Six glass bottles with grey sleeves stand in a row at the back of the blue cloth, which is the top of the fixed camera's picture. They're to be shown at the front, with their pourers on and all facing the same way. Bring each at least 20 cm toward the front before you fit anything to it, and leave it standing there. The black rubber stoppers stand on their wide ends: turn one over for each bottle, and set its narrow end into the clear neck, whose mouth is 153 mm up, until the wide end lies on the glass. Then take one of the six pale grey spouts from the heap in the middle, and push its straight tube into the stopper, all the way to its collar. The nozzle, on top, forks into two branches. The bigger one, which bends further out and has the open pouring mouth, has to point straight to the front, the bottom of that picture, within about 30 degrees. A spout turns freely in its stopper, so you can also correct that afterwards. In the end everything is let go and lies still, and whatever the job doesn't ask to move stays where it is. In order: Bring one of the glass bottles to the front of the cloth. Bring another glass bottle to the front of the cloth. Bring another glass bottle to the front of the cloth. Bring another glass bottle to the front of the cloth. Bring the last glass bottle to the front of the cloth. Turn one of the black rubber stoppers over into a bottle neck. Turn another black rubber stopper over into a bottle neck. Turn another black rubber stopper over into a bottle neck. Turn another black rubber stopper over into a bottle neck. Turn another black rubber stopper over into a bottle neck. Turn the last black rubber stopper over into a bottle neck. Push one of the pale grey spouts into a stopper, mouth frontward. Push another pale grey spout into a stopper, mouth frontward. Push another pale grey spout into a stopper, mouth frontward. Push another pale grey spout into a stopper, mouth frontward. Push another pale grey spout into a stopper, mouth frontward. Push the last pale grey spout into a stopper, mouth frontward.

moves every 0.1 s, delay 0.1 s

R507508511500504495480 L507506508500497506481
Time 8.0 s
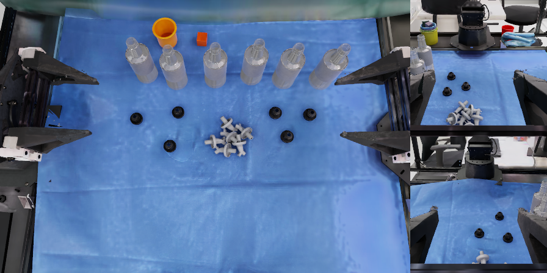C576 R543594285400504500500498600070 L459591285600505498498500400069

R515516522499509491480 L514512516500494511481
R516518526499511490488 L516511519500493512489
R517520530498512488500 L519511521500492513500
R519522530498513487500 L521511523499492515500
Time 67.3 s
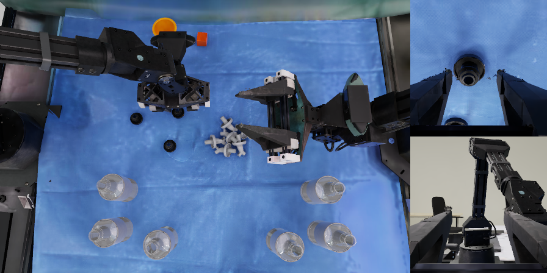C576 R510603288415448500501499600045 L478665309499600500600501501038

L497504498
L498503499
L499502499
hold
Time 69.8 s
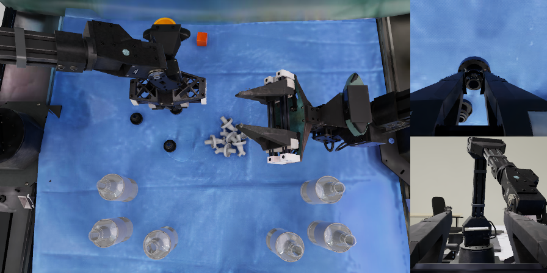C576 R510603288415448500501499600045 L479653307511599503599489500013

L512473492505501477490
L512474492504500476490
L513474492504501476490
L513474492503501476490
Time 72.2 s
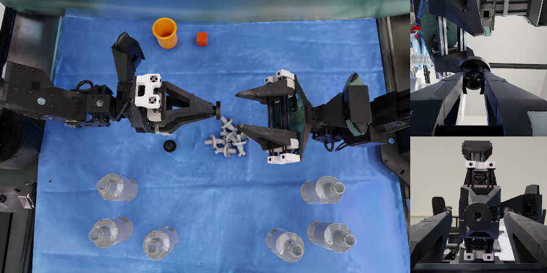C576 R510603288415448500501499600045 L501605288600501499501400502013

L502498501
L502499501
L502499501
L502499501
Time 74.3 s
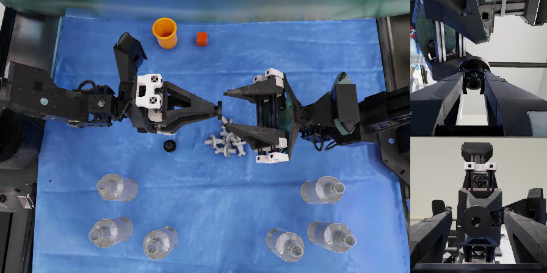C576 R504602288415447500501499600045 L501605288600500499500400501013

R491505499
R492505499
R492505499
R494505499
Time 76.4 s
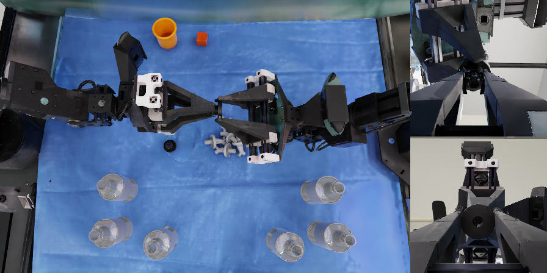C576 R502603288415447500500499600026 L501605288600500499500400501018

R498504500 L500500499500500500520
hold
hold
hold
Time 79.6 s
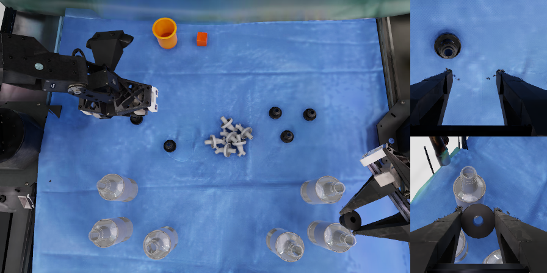C576 R551614244437567461447498585026 L456655303512599503599488499037

R515506481510491483490 L487511504496498514500
R510504487507494488490 L491506502498498508500
R506505490505495492490 L493503501499498505500
R504507492504496494490 L495502501499498503500
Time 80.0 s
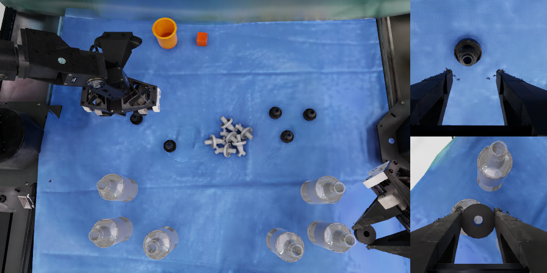C576 R555617240451580464440500580026 L454657304501600500600499499037

R504508492503497494490 L495502501
R503507492503497495490 L495501501
R501506493502498497490 L496501501
R500507495 L497501500
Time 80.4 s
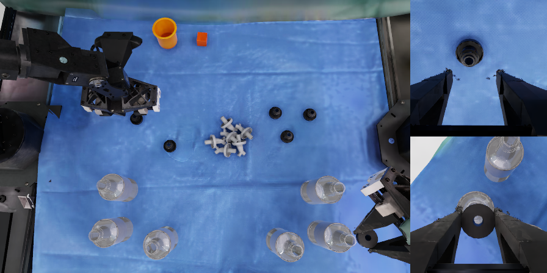C576 R557620238457583465438500578026 L453657304500600500600500500037

R499507496 L498501500
R499507497
R501508498
R501507499
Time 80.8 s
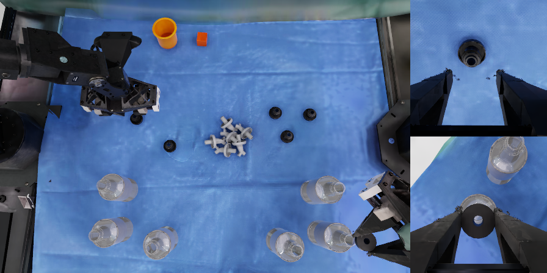C576 R557620237457583465437500578026 L453657304500600500600500501037

R501506499
R501506499
R501505499
R501504499
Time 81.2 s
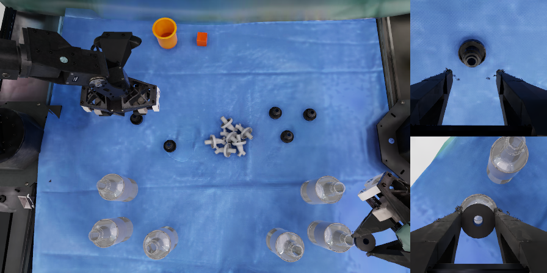C576 R557621237457583465437500578026 L453657304500600500600500501037

R501503500
hold
hold
hold
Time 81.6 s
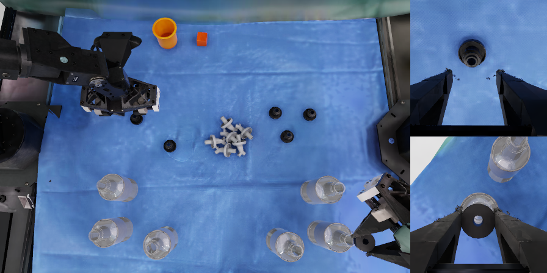C576 R557621237458584465437500578026 L453657304500600500600500501037

R499502500500499499490 L499503501
R498504499 L499506501
R497505499 L498508500
R497506499 L497509500
R497506500 L497510499
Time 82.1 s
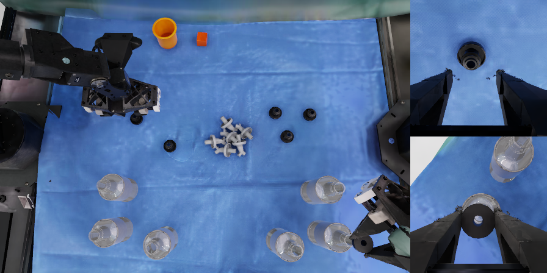C576 R557623236459584465436501577026 L453659304500600500600500501037

R497506500 L497510500
R498507501 L497509499
R498508501 L498507500
R499508501 L498506500
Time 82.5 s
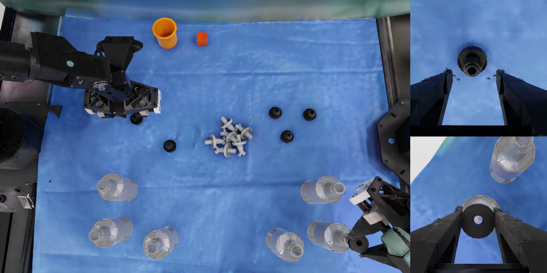C576 R556626235459584465437501577026 L453662304500600500600500501037

R499508501 L498506500
R500508501 L497506499
R500509501 L497506499
R499508501 L497506499
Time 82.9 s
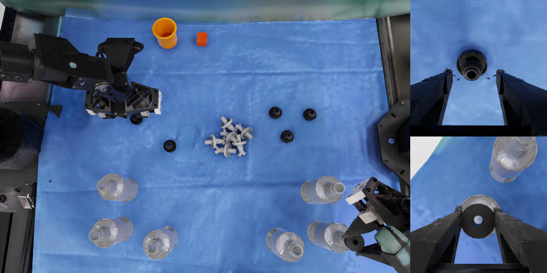C576 R556629236459584465437501578026 L453663304500600500600500501037

R500509501 L497506499
R500508501 L497506500
R500506501 L497505499
R500504502 L498506500
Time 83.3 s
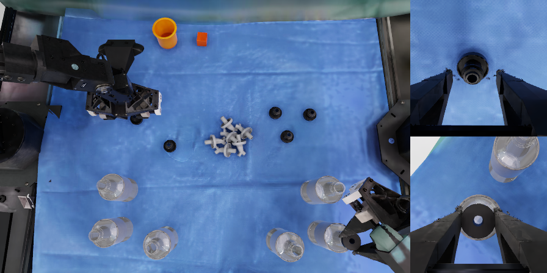C576 R556630236458583465437501578026 L452665304500600500600500501037

R501504502 L498507499
R501503502 L497506499
R501503502 L497503499
R501503502 L497502499
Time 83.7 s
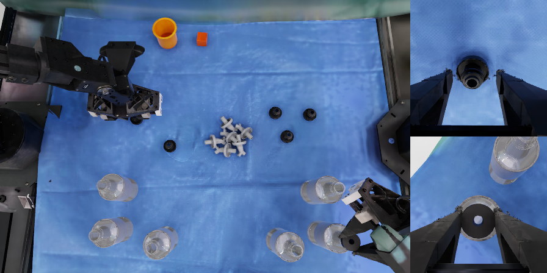C576 R556630235458583464436501577026 L452666305500600500600500502037

R501503502 L497502499
R501503501 L497501499
R501503501 L497502499
R501502501 L498501499
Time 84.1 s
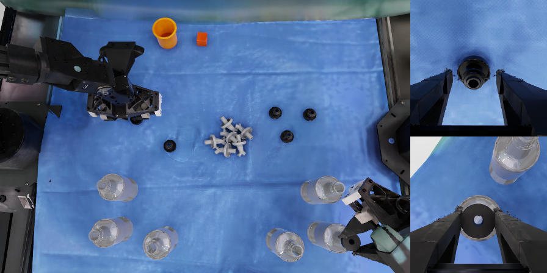C576 R556630235458583464436501577026 L452666304499600500600501502037

R501502502
R501502502
R501502502
R501501501501501499517 L500500500500500500462
R501500501501501499517 L500500500500500500462
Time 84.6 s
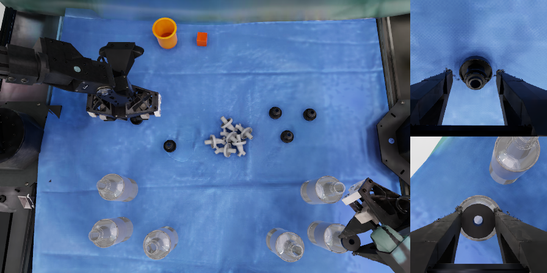C576 R556631235458583464436501577027 L452667304499600500600501501023

R501498502501501500515 L500500500500500500477
R500495500 L500500500500500500487
R500484501499500502500 L500500500500500500487
R501473503498501503500 L500500500500500500487
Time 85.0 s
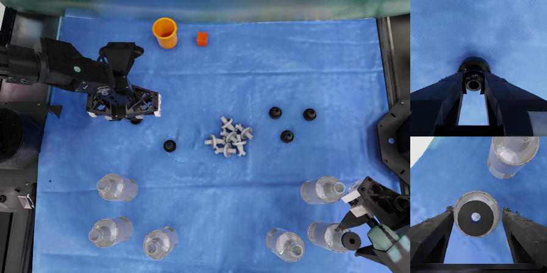C576 R557632237459585467437500578042 L452667304499600500600501501013

R495467506494503508500 L501494500
R489465509491506513500 L502488500
R483471514489508517500 L504473501501500497490
R483478516489509518500 L509461500502500494490
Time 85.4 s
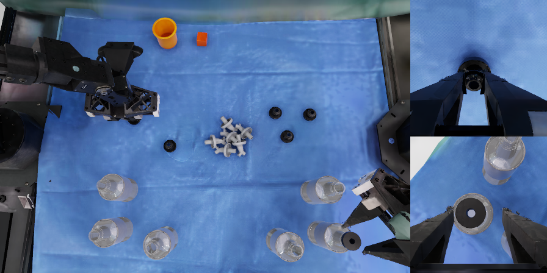C576 R555623239449577462440499580042 L451664304498600499600502501013

R487485512493507513500 L509467501502500494490
R486486512493507514500 L513473499503501489490
R484485514492507516500 L517476497505501484490
R480483519490509519500 L521476494506501479490
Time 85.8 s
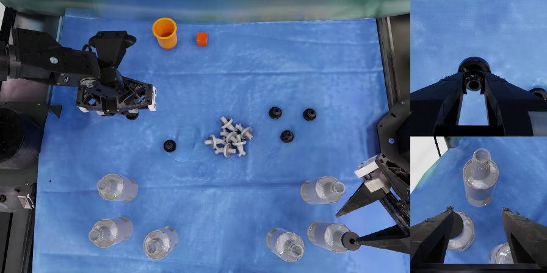C576 R550619244434564461447498585042 L454654304509600502600491501013

R478482521490510520500 L521478493505502478490
R477482522491511520500 L522478493505502477490
R477483522491511520500 L522477494504501477490
R477483524492511520500 L524477493504502477490
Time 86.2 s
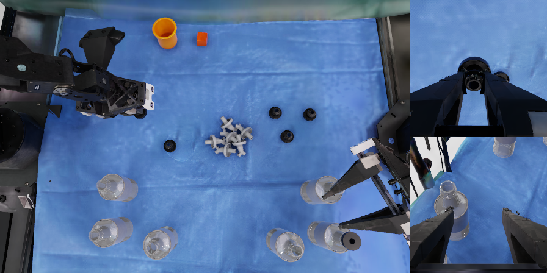C576 R543614251417543464458496591042 L461647302534594508594466498013

R476484525493511520500 L524476492503502476490
R474484527493510521500 L525475492503502476490
R474484528494510521500 L526474492502501476490
R473484529495511521500 L527472491501502476490
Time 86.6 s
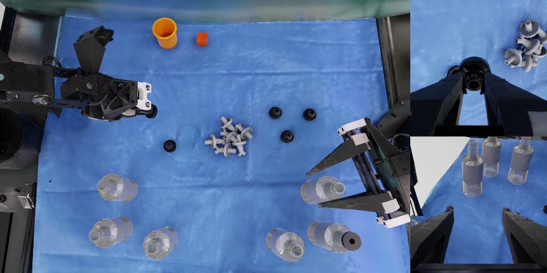C576 R535610260406519473471496596042 L469640300558580511581442496013

R473486529495511520500 L527471490501502476490
R473486530495510521500 L528470490500502476490
R473487531496510521500 L528471489500503476490
R473487531496509521500 L529470489500503476490
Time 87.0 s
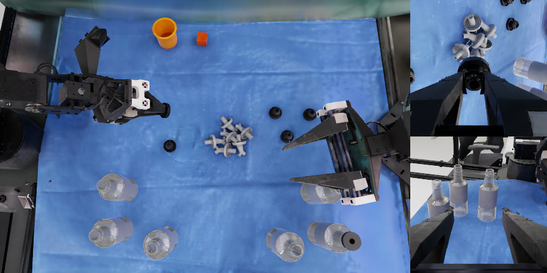C576 R525608270401496485485496599042 L478631297578561510562422495013

R473486530496508522500 L529469489498503476490
R473485530496507524500 L530468488498503476490
R474486529497506524500 L530469488498503477490
R476487526497505524500 L529468487497503477490
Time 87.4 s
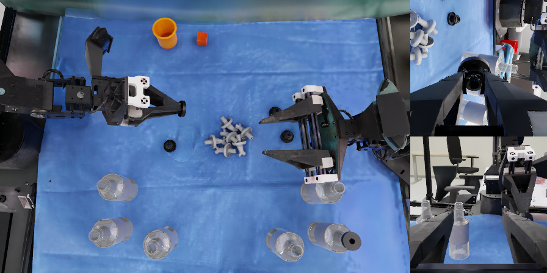C576 R515606281405469495496497600042 L488620294593535507535407496013

R480489523498504522500 L528468489497504479490
R487490516498503517500 L523473491498503483490
R492490511499501512500 L520475492499503485490
R495490507499500509500 L518478493498502487490
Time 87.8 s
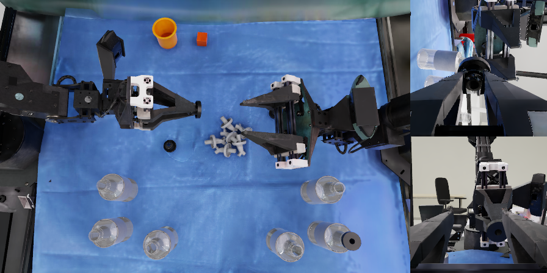C576 R511606286411455499499498600042 L494614292598520504520402498013

R496491506499500508500 L516479493498502488490
R497491505499500507500 L514480494499502489490
R498491504500500506500 L512482494499502491490
R499491504500501504500 L510485495499502493490
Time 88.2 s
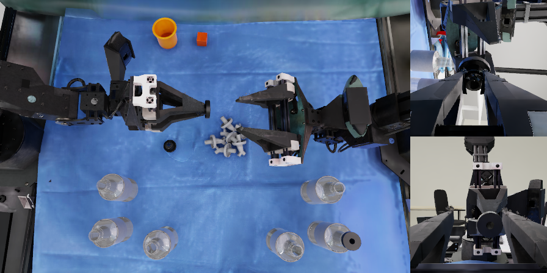C576 R510606287413451499500499600042 L498610290599510502510401500013

R499490503499500504500 L510485495499502493490
R500491502499500503500 L509486495499502493490
R500491502500500503500 L510485495499502492490
R500491502 L509486496499501493490
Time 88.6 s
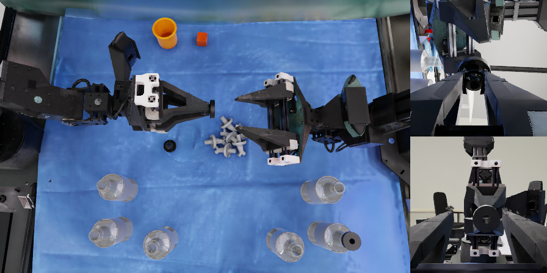C576 R510605287413450499500499600042 L499608290600505501505400501013

R500491502 L507487496500501494490
R501492501 L505489497500501496490
R501494500 L504491497501501497490
R500497500 L504491497500501497490
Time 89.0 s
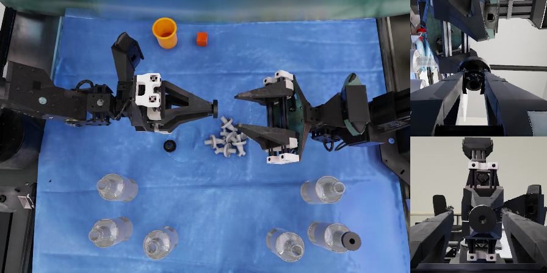C576 R510604288414449500500499600042 L500607289600503500503400502013

L504491497500501497490
L504491497501501497490
L503493498
L502496498
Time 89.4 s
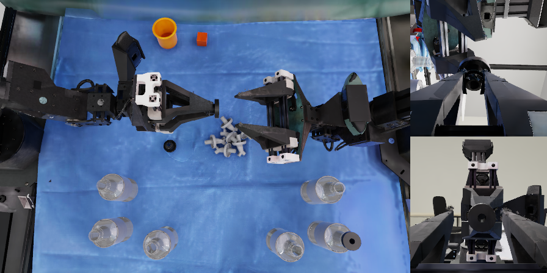C576 R510604288414448500500499600042 L501606289600501500501400501013

L501497500
hold
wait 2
R493499501
R487499501
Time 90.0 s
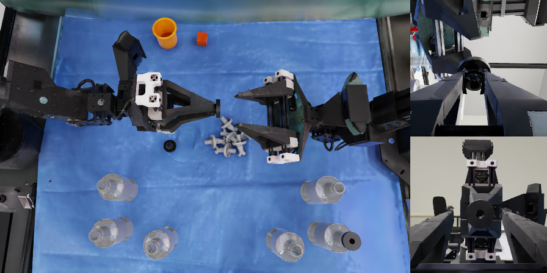C576 R509603288415448500500499600042 L501605289600500499500400501013

R485501502
R486505501
R487507501
R488507501
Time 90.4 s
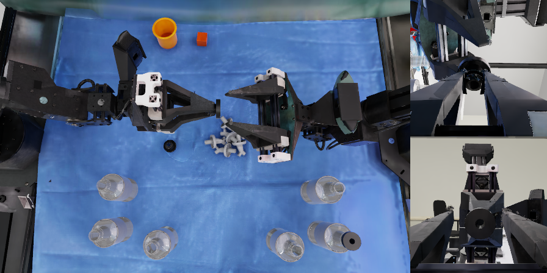C576 R505602288416447499500499600042 L501605289600500499500400501013

R489507501
R491507501
R491507501
R491506501
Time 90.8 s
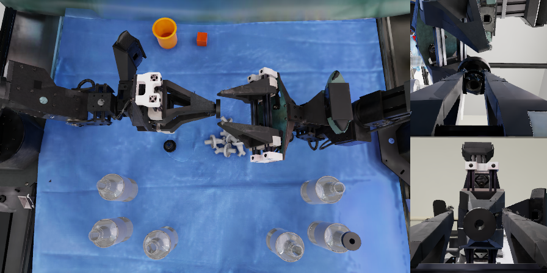C576 R502602288415447499500499600042 L501605289600500499500400501013

R494506501
R496506501
R497506501499500499460
R497506501499501499460
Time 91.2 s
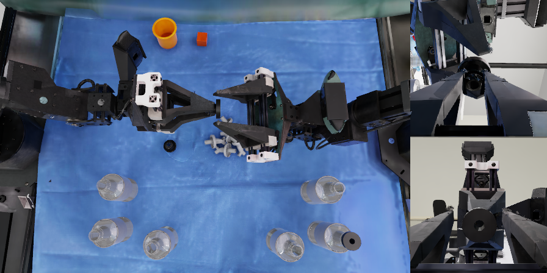C576 R501602288415447499500499600029 L501605289600500499500400501013

R498507501499501499471
R498506500500500498475
R498505500500500498475
R498505500500500499475
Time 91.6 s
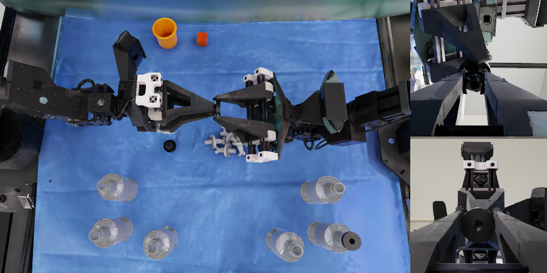C576 R501602288416446500500499600026 L501605289600501499501400501013

R498505500
R498505500
R498504500
R498505500
R498505500
R498505500
R498505501
R498505501
R498504500
R498504500 L500499499500500499526
R498504500 L500499499500500499526
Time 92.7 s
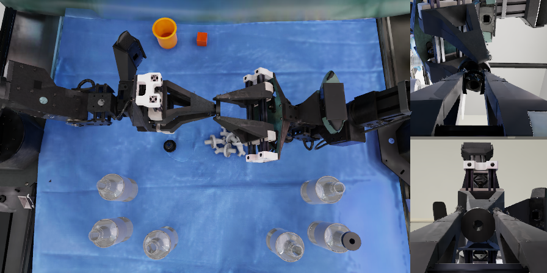C576 R501602288416446500500499600026 L501605289600501499501400501017

R499504501 L500499500499500499520
hold
hold
hold
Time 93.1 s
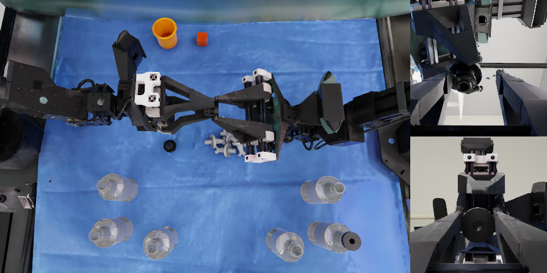C576 R501603288415447500500499600026 L501605289600500499500400501037

hold
L499501500
R501500500 L497501500
R509500498500500498490 L487503501500499502500
R517500496 L476505501500499504500
R523499489500498492490 L473512500501499509500
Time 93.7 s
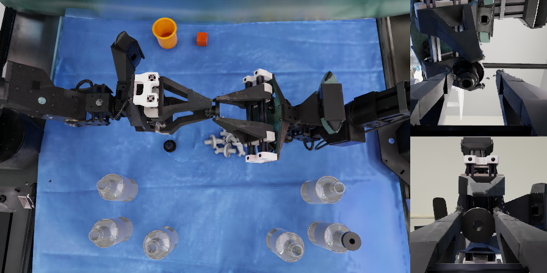C576 R502604288414449500500499600026 L498606289600501500501400502037

R524498483501497487490 L475519498502500514500
R521499474502495481490 L481528498502500520500
R518502469502494479490 L485530498502500522500
R517504467503493478490 L486532498502500523500
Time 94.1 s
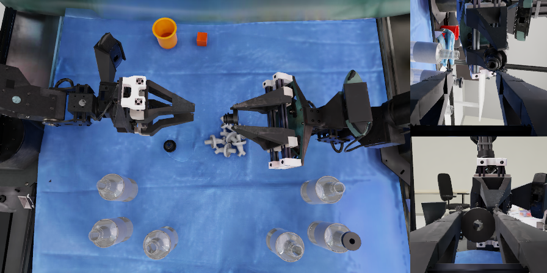C576 R509603282406466496496499600026 L492614289598522501522402501037

R517506466503493477490 L487531498502500523500
R517507466504492477490 L489528498502500522500
R518508464504492477490 L490526498501500522500
R517509465505491478490 L490525497501500522500
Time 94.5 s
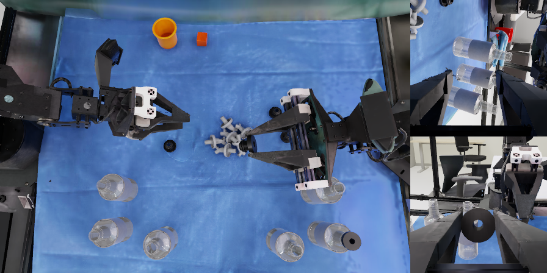C576 R514605272401492487487498599026 L487625289588548502548412501037

R517508464505491479490 L490526498501500522500
R517509466506490479490 L491526498501500523500
R515506466506490479490 L490527498501500523500
R514504467506490480490 L490526498500501523500
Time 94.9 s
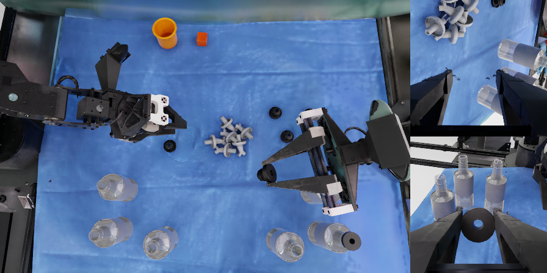C576 R520609261405520477476497597026 L484634288572570503570428501037

R513503467506491480490 L490525498500501523500
R513503468506491480490 L491524498500500523500
R513503468506490480490 L490524499500500523500
R513503470507490481490 L490522498500500523500
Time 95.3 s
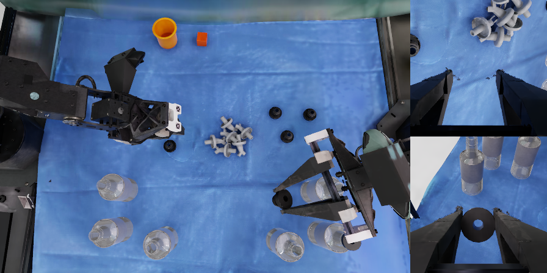C576 R525612250418548470464497593026 L480644288547588502588453501037

R512503470507490481490 L490522499500500523500
R512504471508491481490 L489522499500500524500
R511506472509491480490 L489521499499501524500
R511506473509491480490 L489520498499501523500
